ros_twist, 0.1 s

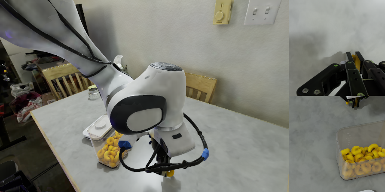R 529 -268 33, -1 2 -100, 96 28 0, 12. Camera 295 -442 464, 62 63 -47, 68 -73 -7

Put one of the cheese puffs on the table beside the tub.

twist: {linear: {x: 0.000, y: -0.002, z: -0.004}, angular: {x: 0.00, y: 0.00, z: 0.00}}
gripper: {position: 0.012}
